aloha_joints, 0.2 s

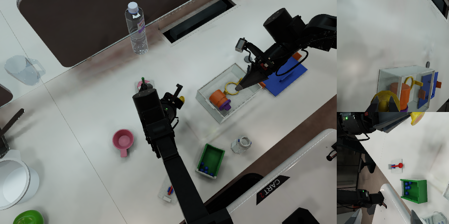R joints 17 99 83 -45 -58 19, 336 -49 208, -2 89 -46, 22 -45 -87, 48. L joints -14 104 75 -19 33 -45, 437 101 119, 39 -66 -65, 17 -64 75, 10. Camera 206 291 772, 30 -21 -93, -57 -82 0
[-0.240, 1.818, 1.314, -0.325, 0.568, -0.789, 0.11, 0.288, 1.725, 1.457, -0.785, -1.010, 0.332, 0.54]

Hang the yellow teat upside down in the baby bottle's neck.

[-0.263, 1.781, 1.315, -0.401, 0.699, -1.106, 0.00, 0.285, 1.726, 1.453, -0.751, -1.043, 0.354, 0.53]
